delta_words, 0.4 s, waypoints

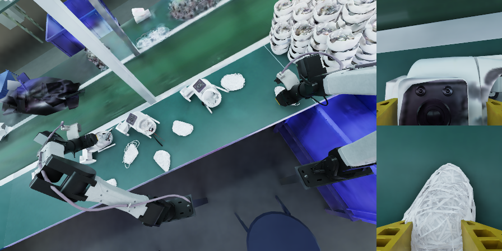R 225 702 384, -25 89 39, 85 1 52, 38. L -749 634 245, -26 85 45, 94 13 30, 69. Camera 719, -27 89 37, 96 29 0

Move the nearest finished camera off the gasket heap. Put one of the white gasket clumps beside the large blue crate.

R left 4 down 2 away 12 tipaway 3 ccw 2 tipleft 1 close 38 L left 6 up 2 near 1 tipaway 1 ccw 1 tipleft 1 close 40
